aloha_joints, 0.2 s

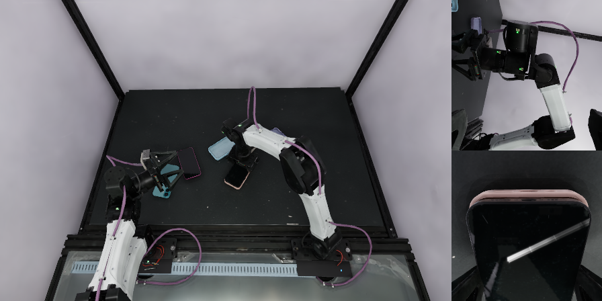R joints 40 126 98 -62 -1 70, 320 -36 29, -2 1 -100, -50 -87 0, 71. L joints 7 34 15 13 62 -94, 221 184 233, 57 -82 -4, 15 5 99, 93. Camera -156 -1 940, 52 3 -86, 1 -100 -3
[0.129, 0.590, 0.268, 0.233, 1.089, -1.647, 0.99, 0.698, 2.195, 1.706, -1.086, -0.023, 1.214, 0.76]

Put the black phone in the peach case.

[0.129, 0.590, 0.268, 0.233, 1.089, -1.647, 1.00, 0.698, 2.195, 1.706, -1.085, -0.023, 1.214, 0.38]
